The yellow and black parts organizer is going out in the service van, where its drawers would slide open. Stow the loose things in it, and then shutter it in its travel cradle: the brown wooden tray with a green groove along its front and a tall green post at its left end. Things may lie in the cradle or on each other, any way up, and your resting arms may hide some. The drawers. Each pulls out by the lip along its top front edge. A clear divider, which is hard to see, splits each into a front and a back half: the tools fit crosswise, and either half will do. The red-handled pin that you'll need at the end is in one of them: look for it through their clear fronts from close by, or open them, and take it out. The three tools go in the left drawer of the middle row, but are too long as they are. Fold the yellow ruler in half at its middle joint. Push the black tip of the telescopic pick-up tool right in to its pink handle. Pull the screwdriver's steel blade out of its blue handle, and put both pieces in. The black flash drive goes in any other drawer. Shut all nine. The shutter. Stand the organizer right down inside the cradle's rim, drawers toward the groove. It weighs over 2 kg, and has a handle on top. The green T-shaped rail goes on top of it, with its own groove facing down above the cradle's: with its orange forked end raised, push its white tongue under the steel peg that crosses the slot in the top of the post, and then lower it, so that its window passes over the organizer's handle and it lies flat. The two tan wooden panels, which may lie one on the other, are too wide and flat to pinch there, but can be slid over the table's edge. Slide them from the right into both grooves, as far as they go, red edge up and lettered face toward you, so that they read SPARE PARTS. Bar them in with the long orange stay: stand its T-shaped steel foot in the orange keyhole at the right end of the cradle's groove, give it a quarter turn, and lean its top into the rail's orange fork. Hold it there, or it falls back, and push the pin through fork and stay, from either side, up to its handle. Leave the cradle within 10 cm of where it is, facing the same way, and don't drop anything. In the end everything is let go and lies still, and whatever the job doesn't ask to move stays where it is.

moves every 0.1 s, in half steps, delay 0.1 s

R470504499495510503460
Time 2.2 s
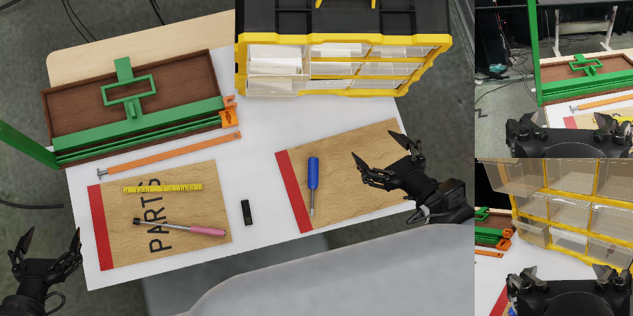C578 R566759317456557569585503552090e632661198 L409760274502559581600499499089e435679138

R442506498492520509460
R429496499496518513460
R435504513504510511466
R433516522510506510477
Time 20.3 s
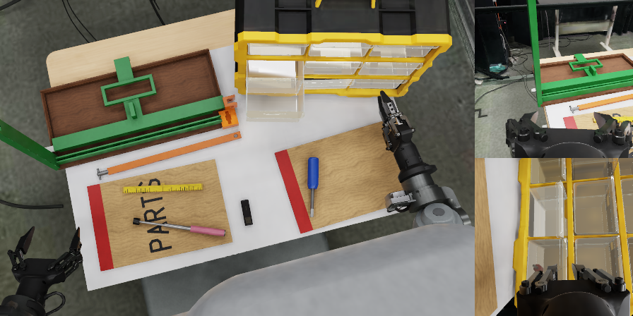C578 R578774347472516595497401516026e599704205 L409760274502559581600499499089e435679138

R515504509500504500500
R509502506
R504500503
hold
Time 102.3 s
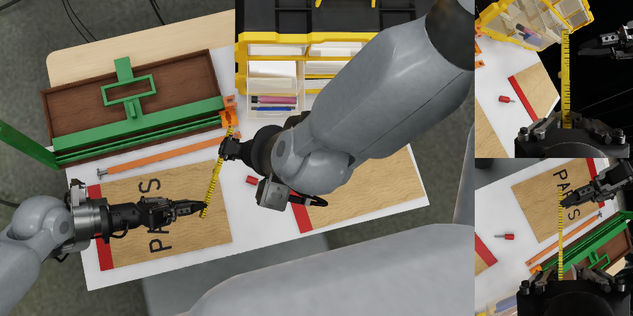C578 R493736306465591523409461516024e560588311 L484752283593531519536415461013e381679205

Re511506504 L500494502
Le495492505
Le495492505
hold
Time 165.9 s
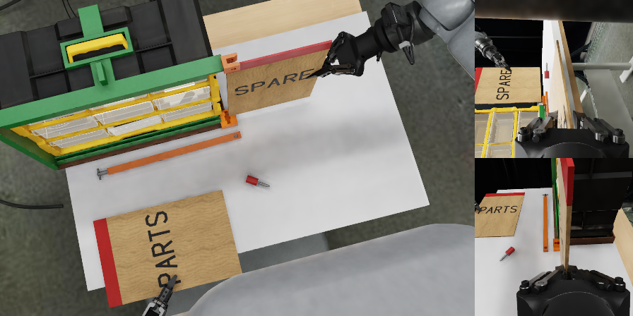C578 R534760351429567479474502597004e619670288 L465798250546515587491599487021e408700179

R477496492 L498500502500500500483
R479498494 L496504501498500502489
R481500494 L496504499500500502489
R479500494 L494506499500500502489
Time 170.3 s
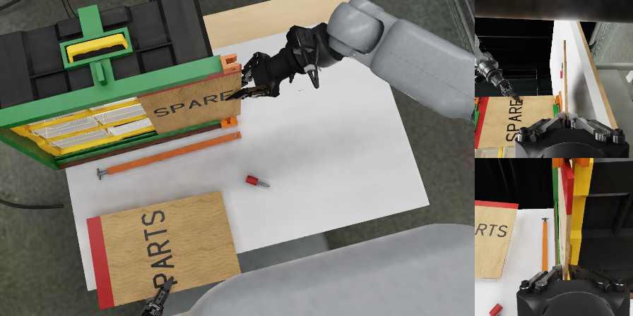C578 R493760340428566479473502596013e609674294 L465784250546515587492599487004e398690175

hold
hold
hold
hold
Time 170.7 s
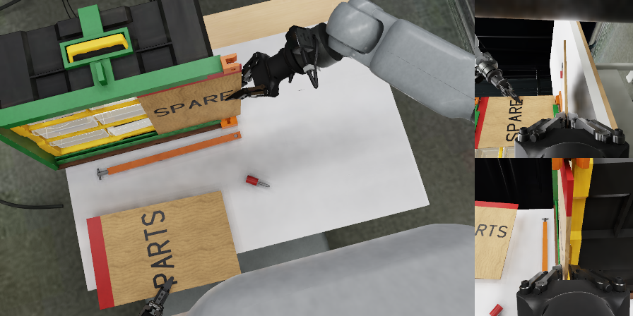C578 R492759340428566479473502596013e609674294 L465784250546515587492599487004e398690175

R525502507
R548504513
R567508522
R569510521
R545512512500518498487
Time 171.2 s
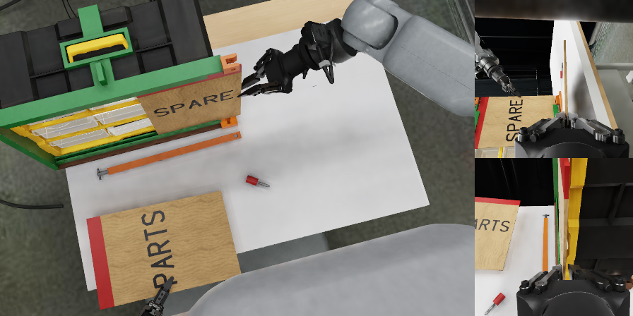C578 R499759341428566478472502596013e611673294 L465784250546515587492599487004e398690175

R519516506499534494487
R506516487499536494493
R502512486499536496500
R507512485497538495500e534484472
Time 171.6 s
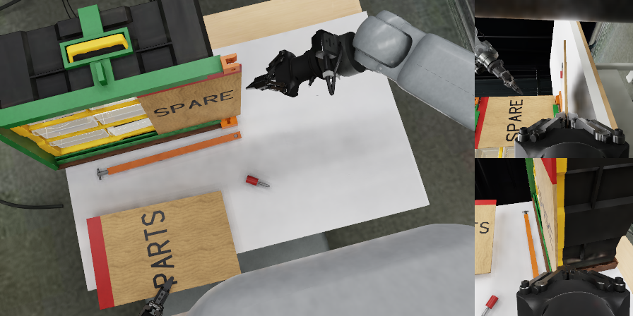C578 R503761345427568496496501600000e618671287 L465784250546515587492599487004e398690175

R504512487499538494500e527486476
R487512479499520496500 L514486523506508509496
R467506472 L526470545511516518496
R468504484 L522468547510514514496
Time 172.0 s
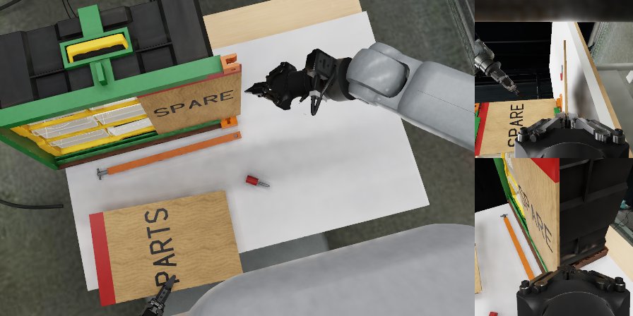C578 R502763344430570511517501599000e622670284 L467783253549516586486598490004e397689176

R462502483 L524468545510516514496
R458504482 L532470546511518520496
R461500481 L524468545511514516496e488490510
R457500480 L527468543511516516496e488490508
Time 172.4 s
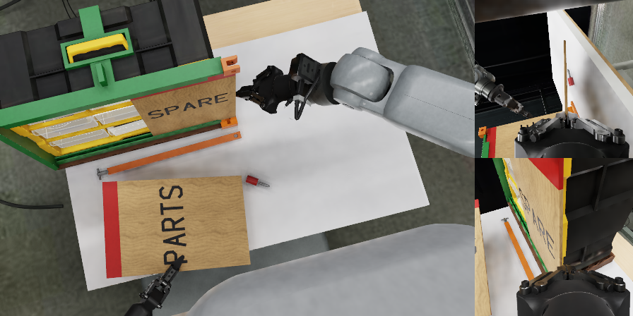C578 R496763342430571512518501598000e619673285 L472776262557516581472596500004e392686181

R449500477 L526470547513518521496
R457500478 L517472542510512514496
R456500476e478506518 L520472538509514516496
R442500471e471508523 L526474537512522523496
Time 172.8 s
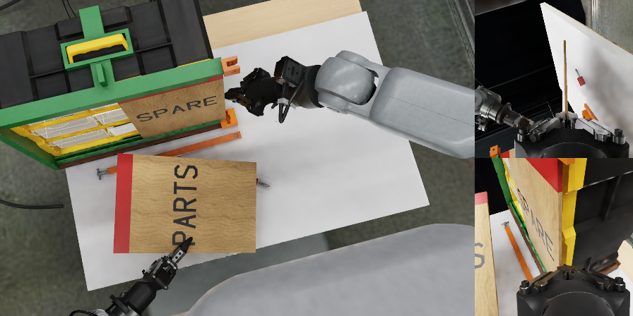C578 R490764341431571513519501598000e616675287 L477771270564518575461591511004e389684184

R476494465497494504500 L524466547516520521496
R514488458497492506500 L519474540515518521496e492494513
R538490468497496504500 L518482524509516516496e495496505
R557490478496488499524 L509482528510512514496
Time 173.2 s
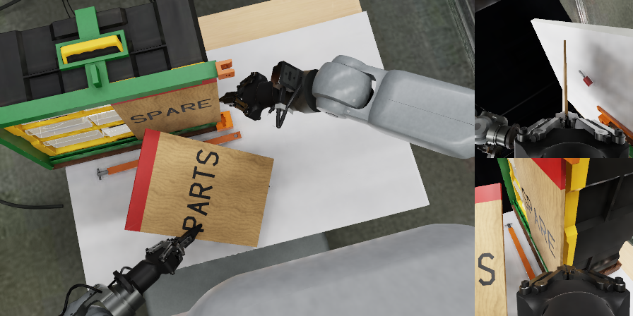C578 R489763339430571512517500599000e616673288 L482767276571522567451583525004e387683188

R565478487494478497524 L512484524509514518496
R571470511499480496519 L511482526511514518496
R572468517501480496505 L512482523511516516496
R574470509499478496500 L512486523511516516496
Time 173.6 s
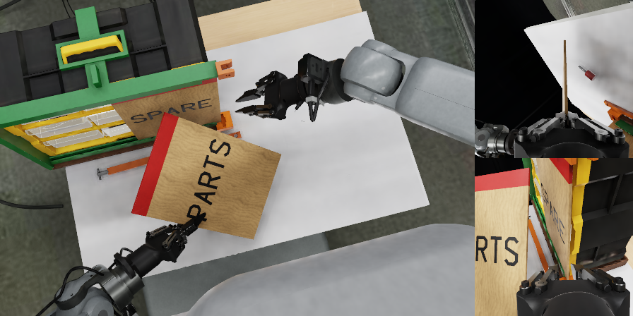C578 R499758334429571500504504600023e622666286 L484764281575526561444574537004e385681191

R571470513499480494500 L510486522509514516496
R569470512501480496500e514458502 L512484523509514518496
R569466511501478496500e511460504 L512484524511516518496
R571470511499480494500 L511482526511516516496
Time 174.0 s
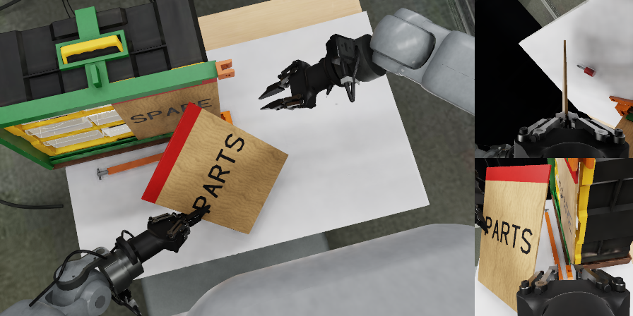C578 R513751333432572484484506599023e626658286 L487761285578532553440562550004e383680195

R567468514499480496500 L511484528511514516496
R569468511499478496500 L515484529511514518496
R567470512499480496500 L515484527511514516496
R567468512498480498500 L519478532512516514496
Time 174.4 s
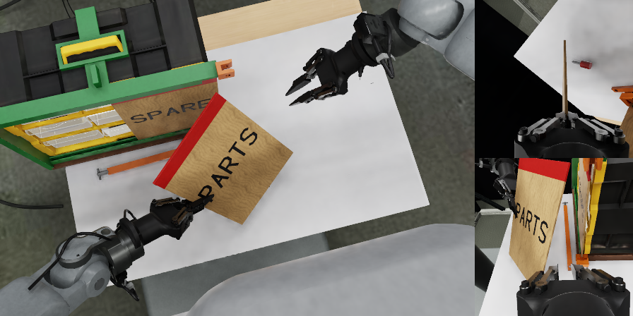C578 R525744333438573472468509594023e627654286 L489759290579539547439549562004e382679199

R567466510498480498500 L518482534511516518496
R565468512499482496500 L520480536511514516496
R539482511501490496500 L525476543513518519496
R512496510e499480508 L527474552514522523496
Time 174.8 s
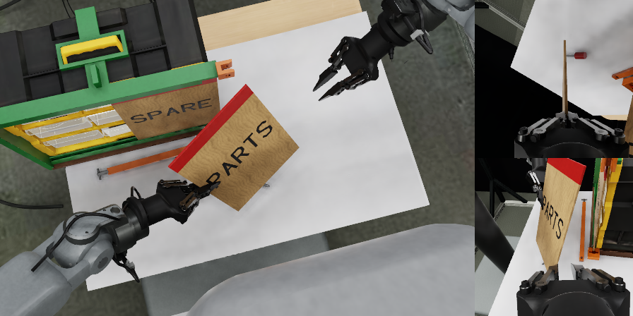C578 R537737334444573462455511588023e627651288 L493756296579546540441536573004e382680205

Re499482506 L530468558516522521496
R506502501 L528474550513518519496
R504500503 L521480538509514516496
R504500501 L514486523507508507496
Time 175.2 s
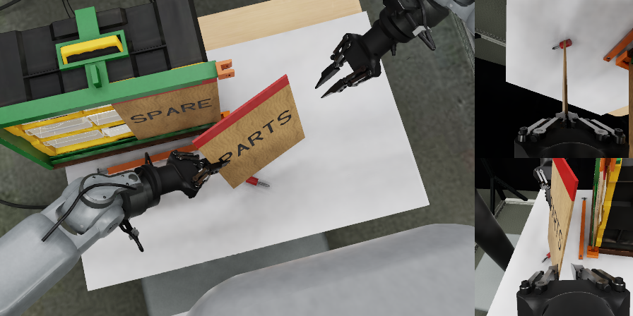C578 R538737335444574462454511588023e626649289 L497752306576555534448520583004e384682216

L513490519505506505496
L511494518504506509496
L510490522505506507496
Re499486504 L511490516505506505496
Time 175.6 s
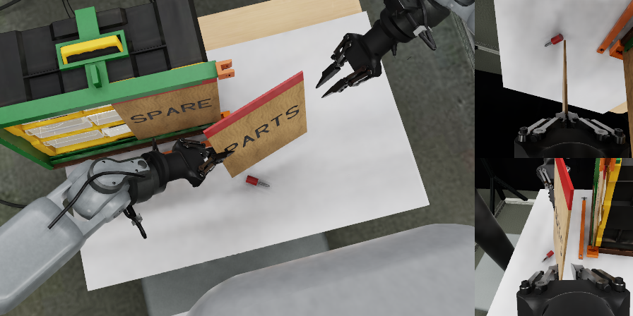C578 R538737335444574462454511588023e627649288 L499750309575558532451514586004e385683220

Re499484506 L508496514503506505496
L508496514503504505496
L505496515503504505496
L508494514503504505496
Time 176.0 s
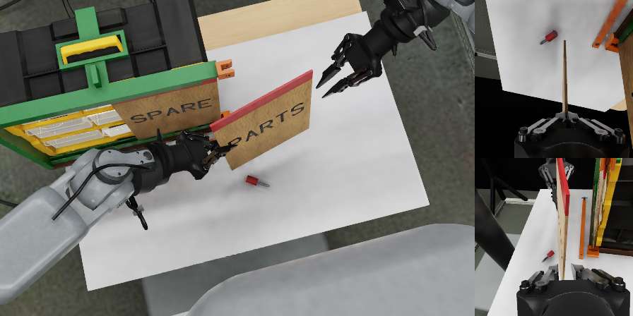C578 R538737335444574462454511588023e626647289 L501749312574560531455510589004e385683224

L506496511
L505498507
hold
hold
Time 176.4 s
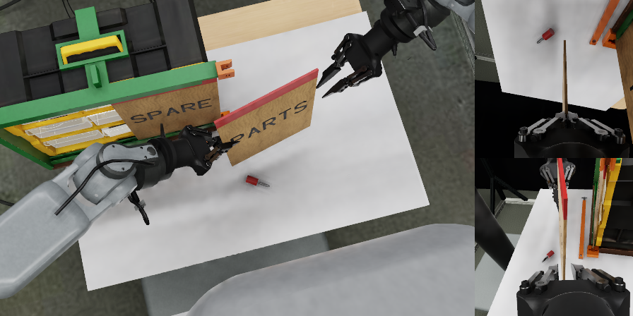C578 R538737335444574462454511588023e626647289 L502748313573561530456508590004e386683226

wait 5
R481522491
R465544479
R461552467500496500500
R470538472
R479524480
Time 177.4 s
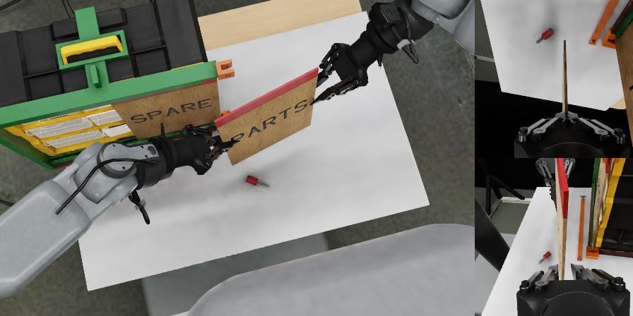C578 R533744333444574463455510589023e625649290 L502748313573561530456508590004e386683227

R486516485
R490514486
R496508491498498500477e495494507
R497504493498498500477e497492508
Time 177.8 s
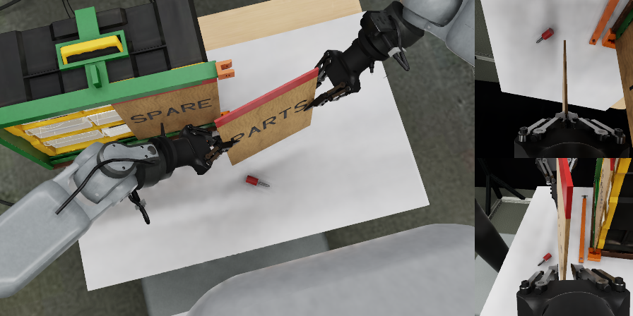C578 R530747331444574463454510588018e624650291 L502748313573561530456508590004e386683227

R498500500500500500486
hold
hold
hold
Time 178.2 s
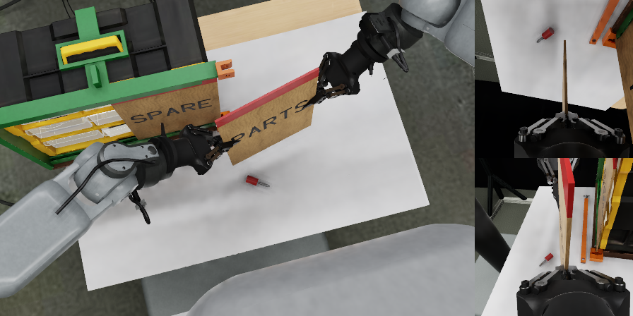C578 R530747330444574462454510588004e624649292 L502748313573561530456508590004e386683227

L498500500500500502520
L498500500500500502520
L500500498500500500516
L500500498500500500505
hold
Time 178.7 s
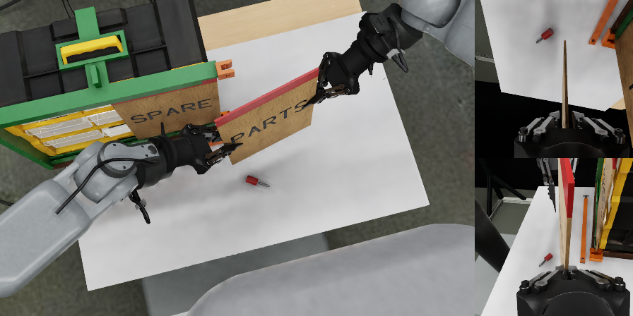C578 R530747330444574462454510588004e624649292 L502748314573561530456508589021e386683226

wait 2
L478484488
L457466480
L447454476
L468464484
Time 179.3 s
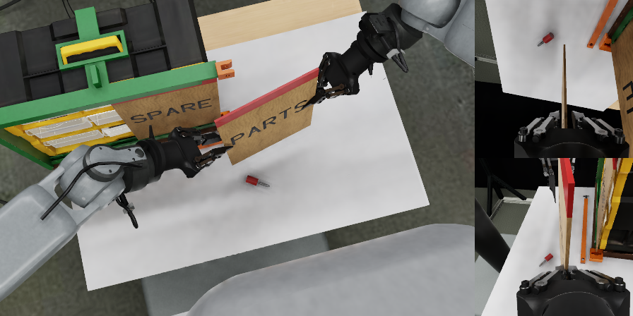C578 R530747330444574462454510588004e624649292 L496744311572562530456508589021e382679223

R523510516502506502496 L478472488
R545520534503512505496 L478474486
R552524538504514503496 L475476491
R547524541504516503496 L491488496
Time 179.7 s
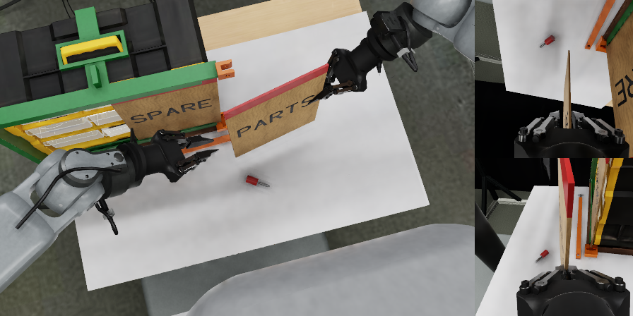C578 R535749334441573466457507590004e625649290 L490739308572562530456508589021e379674218

R544524549503518505496 L500496498
R541524544504516503496
R527524543504514503496
R511520543503514505496
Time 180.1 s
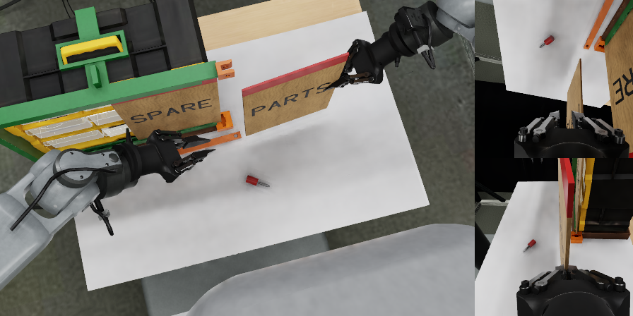C578 R542753343436572475467504594004e626650289 L489738308572562531456508589021e378672217

R507520540503512505496
R504516531501508504496e487502514
R504514525502506502496e489500514
R496510513
